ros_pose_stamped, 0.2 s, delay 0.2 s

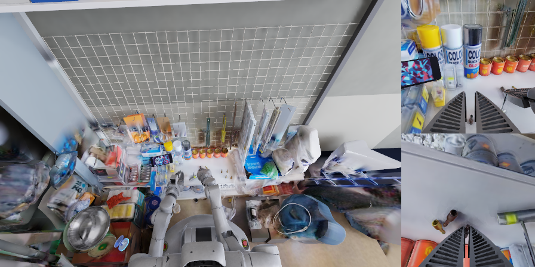R 656 0 13, 72 17 -67, -26 97 -2, 6. L 574 143 122, 87 -14 -47, -16 -99 0, 16. Camera -51 -10 1281, 65 0 -76, -4 -100 -3
right_pose: {position: {x: 0.6557, y: -0.0003, z: 0.0134}, orientation: {x: -0.123, y: 0.906, z: 0.042, w: 0.403}}
right_gripper: {position: 0.0064}
left_pose: {position: {x: 0.5743, y: 0.1430, z: 0.1219}, orientation: {x: 0.855, y: -0.069, z: 0.513, w: 0.043}}
left_gripper: {position: 0.0164}

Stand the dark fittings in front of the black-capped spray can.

right_pose: {position: {x: 0.6586, y: 0.0042, z: 0.0292}, orientation: {x: -0.226, y: 0.886, z: 0.008, w: 0.404}}
right_gripper: {position: 0.0000}
left_pose: {position: {x: 0.5742, y: 0.1431, z: 0.1217}, orientation: {x: 0.855, y: -0.069, z: 0.513, w: 0.043}}
left_gripper: {position: 0.0181}
